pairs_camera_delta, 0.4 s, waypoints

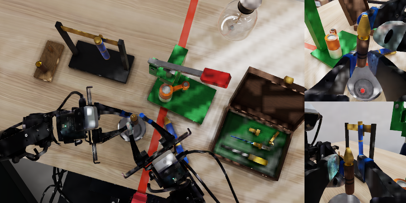R -35 39 683, -54 -84 -4, 83 -54 11, 25. L -47 42 720, 98 -9 19, 13 97 -20, 15. Camera 818, 0 -22 -98

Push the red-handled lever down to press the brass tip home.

R: position x=+18 y=+23 z=-3 rotation rx=-0.1 ry=+0.5 rz=+0.1 grip=+1 | L: position x=+9 y=-15 z=+2 rotation rx=+1.4 ry=+3.1 rz=-6.7 grip=-15
